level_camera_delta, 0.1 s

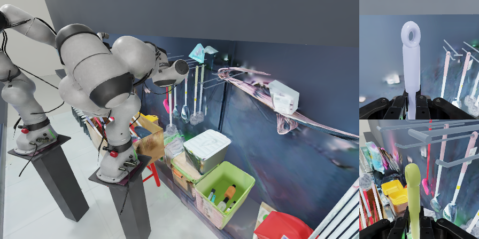R -64 321 1041, -21 48 85, 97 0 24, 16. L -420 162 1293, 72 30 62, 65 1 -76, 12. Camera 1408, 0 50 87, 100 0 0

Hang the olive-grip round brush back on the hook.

R503493512500500500484 L501500500499500500488
